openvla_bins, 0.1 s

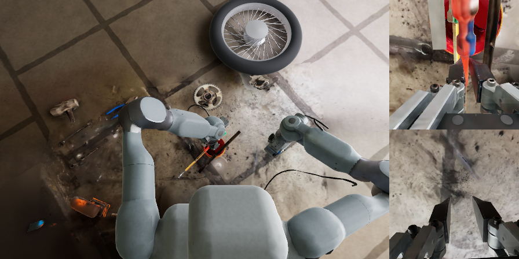R 375 88 1310, 1 31 95, -71 -67 23, 26. L 74 86 1364, 1 31 95, 70 68 -23, 9. Camera 1498, -1 -31 -95

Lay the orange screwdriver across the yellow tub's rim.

128 128 128 128 128 128 69 130 127 129 128 127 128 0
